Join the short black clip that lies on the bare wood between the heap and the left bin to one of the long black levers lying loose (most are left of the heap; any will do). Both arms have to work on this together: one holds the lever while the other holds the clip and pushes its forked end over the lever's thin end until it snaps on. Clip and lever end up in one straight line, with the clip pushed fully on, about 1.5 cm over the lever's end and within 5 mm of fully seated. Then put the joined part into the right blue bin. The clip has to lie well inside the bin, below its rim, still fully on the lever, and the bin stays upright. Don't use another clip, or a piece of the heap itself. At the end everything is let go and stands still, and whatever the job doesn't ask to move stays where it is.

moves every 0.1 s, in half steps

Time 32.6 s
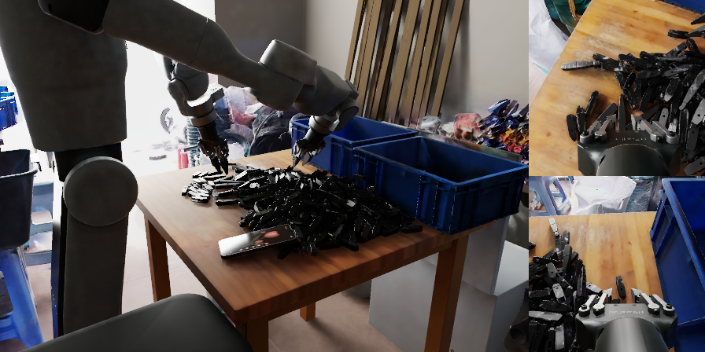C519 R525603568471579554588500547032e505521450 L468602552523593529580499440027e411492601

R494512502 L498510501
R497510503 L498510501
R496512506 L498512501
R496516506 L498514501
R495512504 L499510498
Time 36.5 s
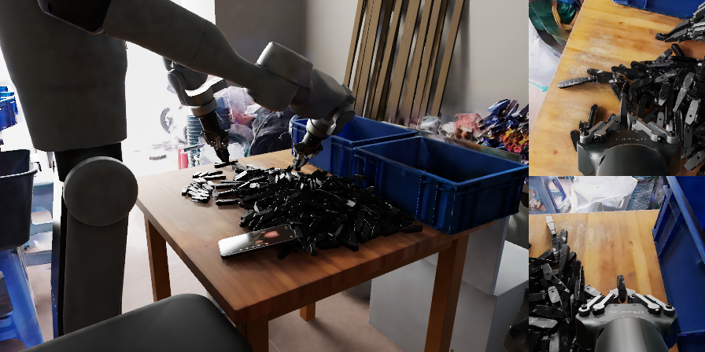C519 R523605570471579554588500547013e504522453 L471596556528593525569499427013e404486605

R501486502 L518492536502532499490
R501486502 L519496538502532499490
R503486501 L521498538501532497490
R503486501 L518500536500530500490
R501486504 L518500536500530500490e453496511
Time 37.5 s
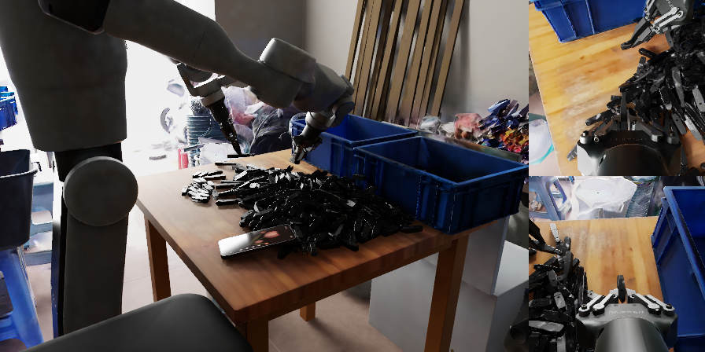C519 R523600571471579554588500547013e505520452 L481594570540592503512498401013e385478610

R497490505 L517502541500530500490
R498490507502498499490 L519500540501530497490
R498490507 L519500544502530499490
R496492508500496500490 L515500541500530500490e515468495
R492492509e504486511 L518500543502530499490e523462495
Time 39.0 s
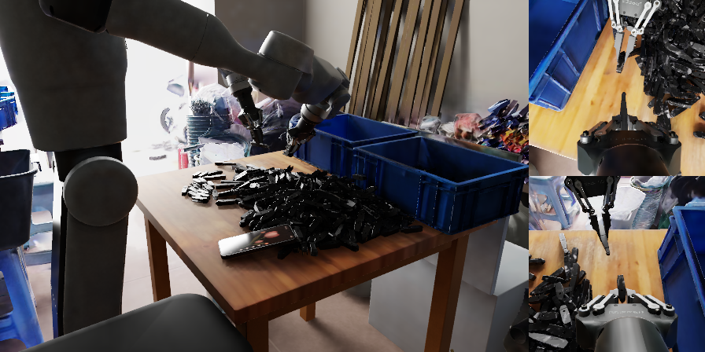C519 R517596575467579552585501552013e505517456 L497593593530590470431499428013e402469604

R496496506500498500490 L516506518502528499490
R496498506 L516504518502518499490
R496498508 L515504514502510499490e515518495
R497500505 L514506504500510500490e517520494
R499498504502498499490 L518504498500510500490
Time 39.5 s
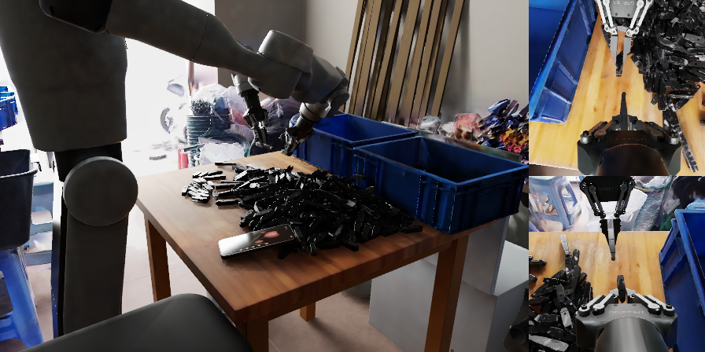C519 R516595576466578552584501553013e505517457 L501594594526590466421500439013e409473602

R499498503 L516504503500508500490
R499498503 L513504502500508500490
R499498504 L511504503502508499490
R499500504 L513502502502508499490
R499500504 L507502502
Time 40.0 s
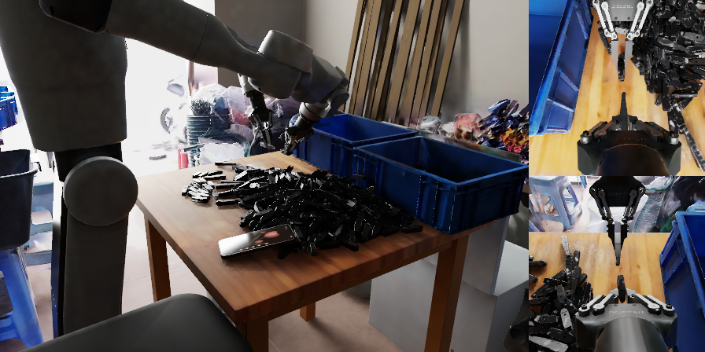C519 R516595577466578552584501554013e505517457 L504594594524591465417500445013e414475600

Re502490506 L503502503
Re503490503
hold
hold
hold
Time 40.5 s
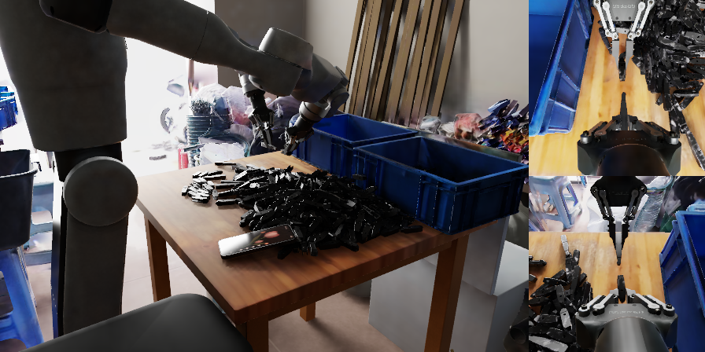C519 R516595577466578552584500554013e505516457 L504594594524591465417500445013e414475600

hold
hold
hold
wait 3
R497498503
R494498508
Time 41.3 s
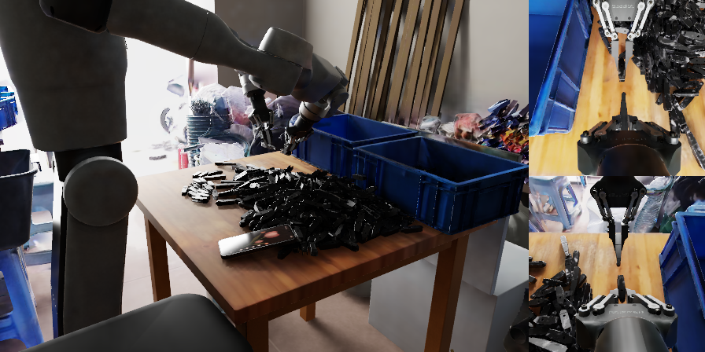C519 R516595577466578552584500554013e505515458 L504594594523591465417500445013e414475600

R491500511
R491500511
R492500509
R492500509
R492500509
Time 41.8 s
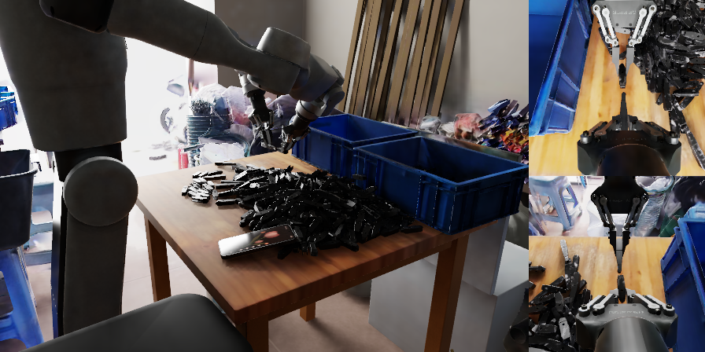C519 R513594580466578552584500554013e504515460 L504594594523591465417500445013e414475600

R493500511
R496500506
R497500505
R497500505
R497502505
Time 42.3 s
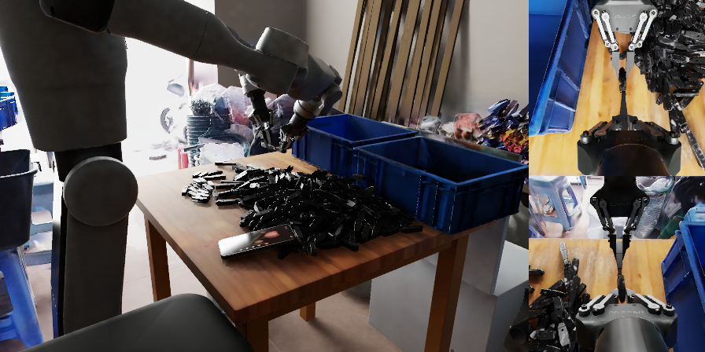C519 R512594582466578552584500554013e503516461 L504594594523591465416500445013e414475600

R499502503
R498502501
R496504501
R496504501
R498504501
R496506501
R496506501
R496506501e499494509
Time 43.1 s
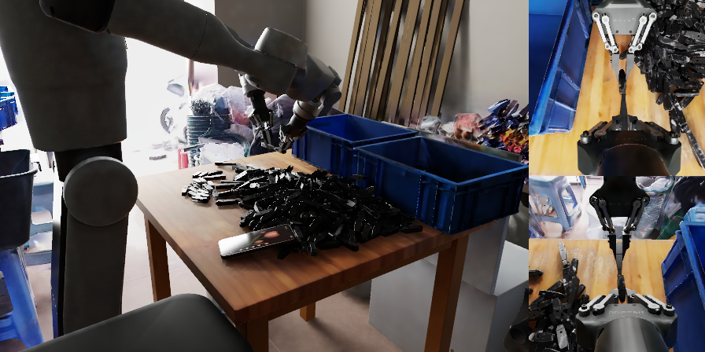C519 R512595583466578553584500554013e503516462 L504595595523591465417500445013e414475600

R498506501e500494506
R498502501
R497496503
R496498506
R493498511
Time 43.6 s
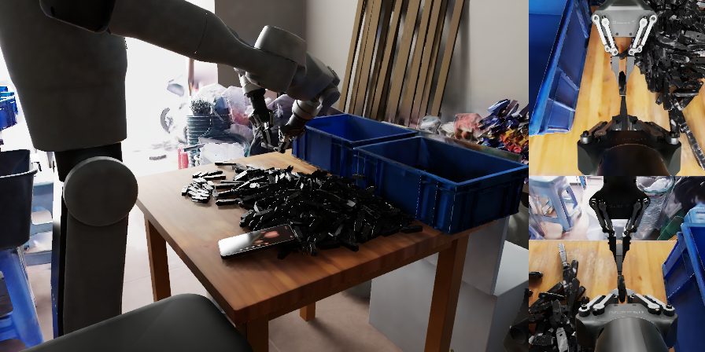C519 R511595584466578552584500554013e503515463 L504595594523591465417500445013e414475600

R491500511
R493500511
R492500513
R490498514
R494498508
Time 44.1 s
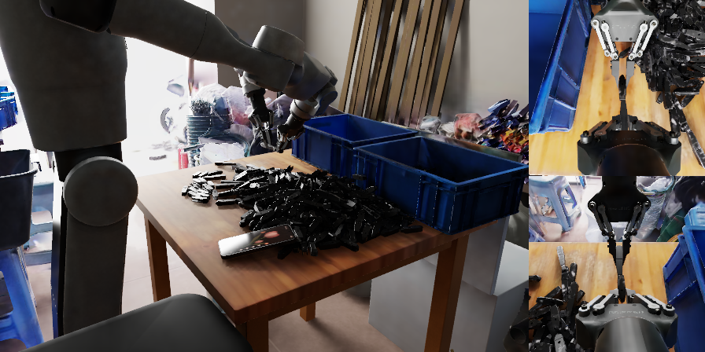C519 R510595586466579552584501554013e502515465 L504595595523591465417500445013e414475600

R491498511
R488498514 L501500496
R487498517 L500500494
R500500500 L501498491
R500500500500500500490 L503496489
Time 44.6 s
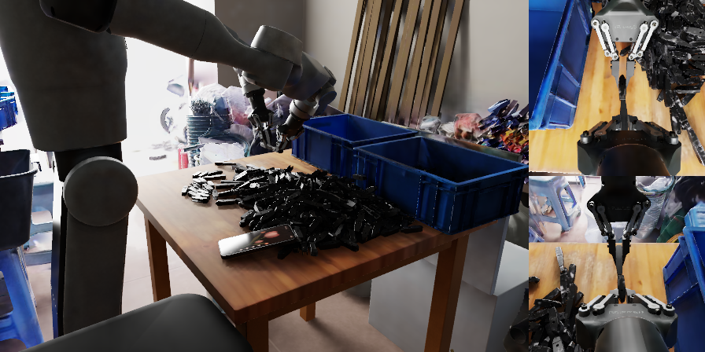C519 R510596587467579552584500554013e501515467 L503595596523591466417501444013e414475600

L503498489
L501498491
R497500503 L501498491
R497500503 L503498491
R497498503 L501498491497502499520
R497498503 L502496493497502499520
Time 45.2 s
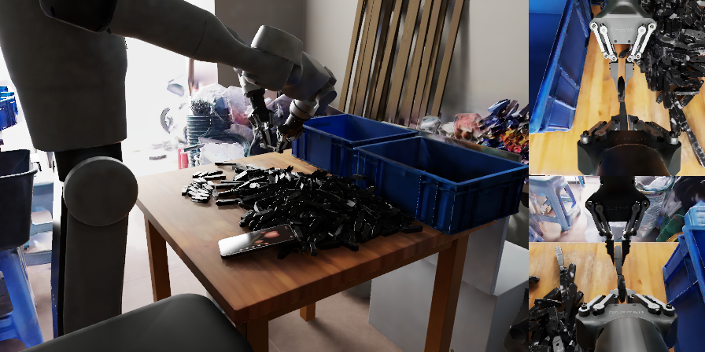C519 R510596587467579552585501553013e501515467 L504594594524590464416500445021e414475600

R497498503 L503498495500500500516
L497504509503498501505
L496504508
L497502509
L498502507
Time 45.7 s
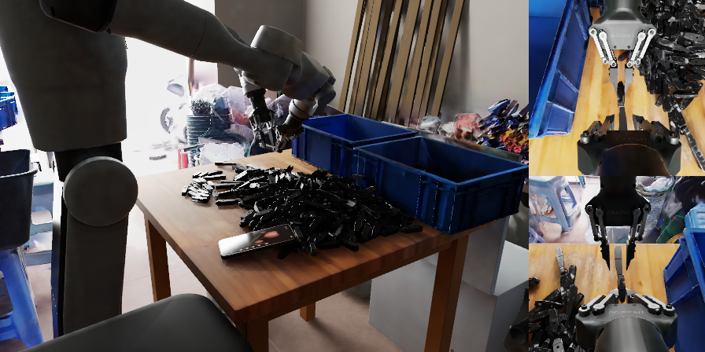C519 R509596587467579552584500554013e501515467 L504594594524590464416500445031e414474600

L498470507500500500508
L496440508500500500508
L501454508500500500506
R510456486500510500490 L496442506500500500512
R520412470500520500490 L487412513500500500511
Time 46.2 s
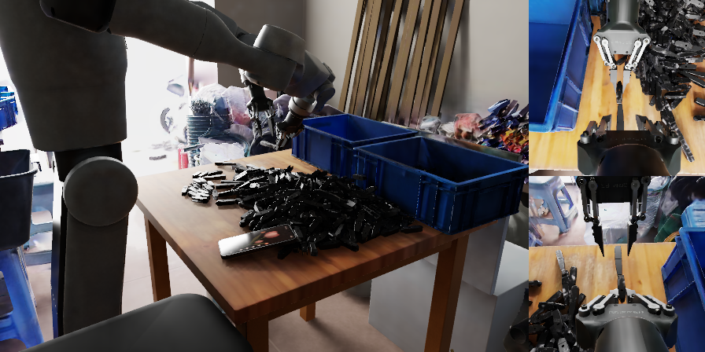C519 R511591585469579553588501548013e503514462 L502582596523591464416499445045e410469601

R526390464501522497490 L492390521501500497507e452462513
R521394466502522499490 L490400520e456474512
R526422464502520499490 L497442505
R540448462501520497490 L504480499
R536468467502516499490
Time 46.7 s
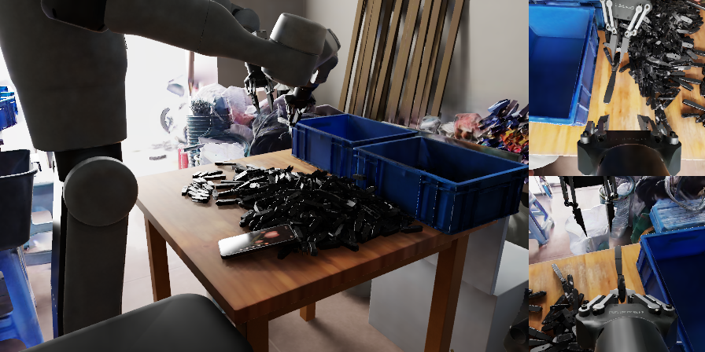C519 R520571576482579559596500530013e511509444 L501565599524591465416501445049e403462603

R540482466502514499490e518464457
R554496458497518499490e519452456
R562498453497518497490
R559500454497518499490
R557500454500520500490
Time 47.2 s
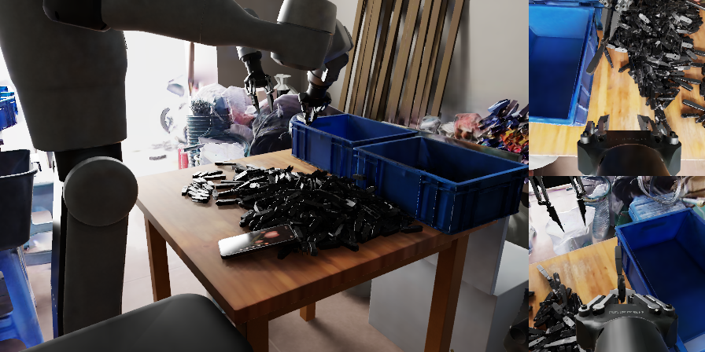C519 R534568566491578562599501513013e514501434 L501566599524591465416501445049e403462603

R559500454499518498490
R556502452497518499490e507470464
R559500454497520499490e506466467
R559498456497518499490
R557500456499518498490
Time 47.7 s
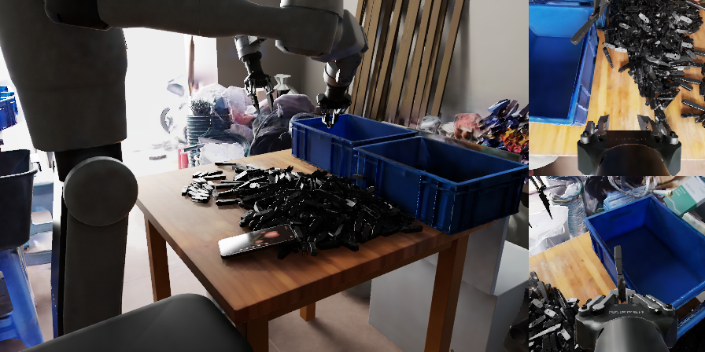C519 R549568555502579562600500496013e516496425 L501566599523591465416501445049e403462603

R559500456500520500490
R557500456498518501490e500480475
R560504458497518499490e502478480
R566502458499520498490
R564504458500520500490
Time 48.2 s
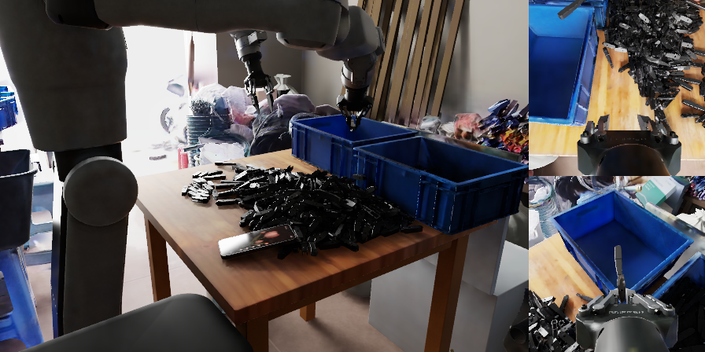C519 R564568545513578561598500479013e516493419 L501566599523591465416501445049e403462603

R562506459500518500490
R562506459498518501490e501482491
R562506459498520501490e502476493
R567504460499520496490
R566504458499520498490
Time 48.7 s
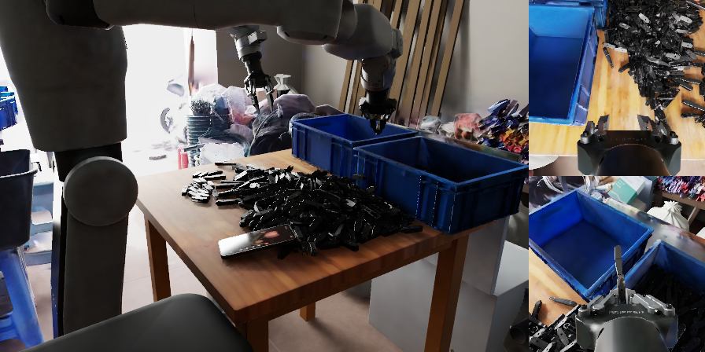C519 R580568535523578558593500463013e516491417 L501566599523591465416501445049e403462603

R560506459500518500490
R562508459500520500490e503482501
R564510458500520500490e502480506
R564508458497518499490
R555522468498518501490
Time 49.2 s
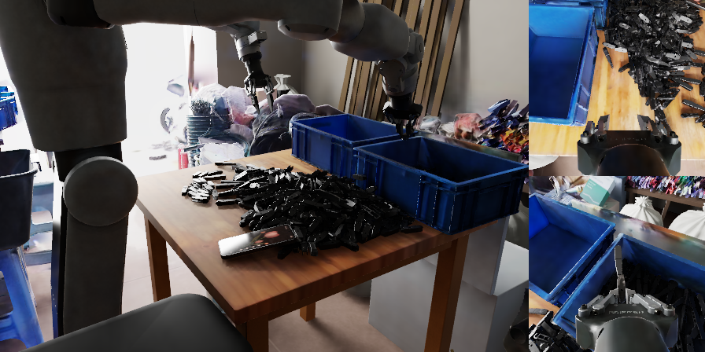C519 R595570526532578554585501447013e516490417 L501566599523591465416501445049e403462603

R550540471498516501490
R527536481498510501490e501498516
R513546489e502500518
R511558494
R507566496
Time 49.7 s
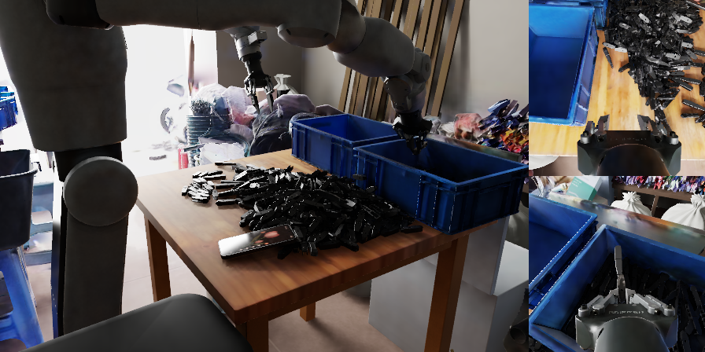C519 R601581523536578552582501442013e516492422 L501566599523591465416501445049e403462603

R504560492
R501546497
R499538498
R497532499
R499526498e500498515
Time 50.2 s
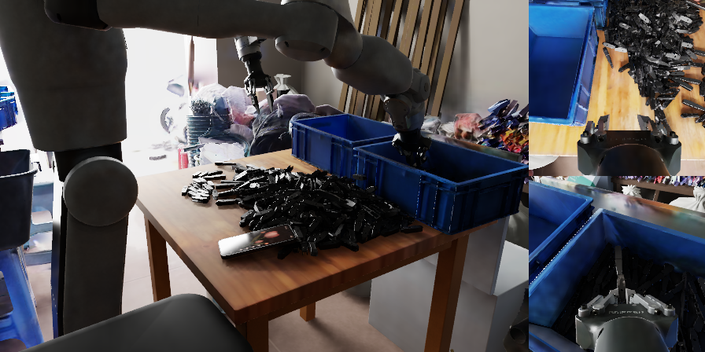C519 R602591523536578551582501442013e515497425 L501566599523591465416501445049e403462603

R499520498e502494514
R501516497
R503512501
R500514500
R497518499
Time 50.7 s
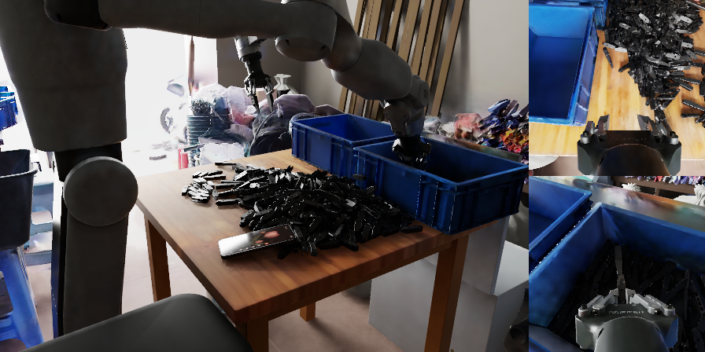C519 R602594523536578551582500442013e516497427 L501566599523591465416501445049e403462603

R497514499
R497510499
R497506499
R497504499
R498504501
R497504499
R497504499
R497502499
